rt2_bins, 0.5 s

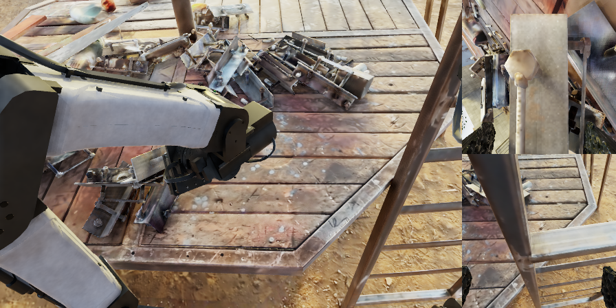R 272 -270 306, 83 2 -56, 1 -100 -2, 94. L 269 199 112, 47 67 -58, -60 -24 -76, 65. Camera -94 5 561, 64 13 -76, 12 -99 -7

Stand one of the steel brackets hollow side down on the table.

0 128 128 128 128 128 128 0 128 128 128 128 128 128 255
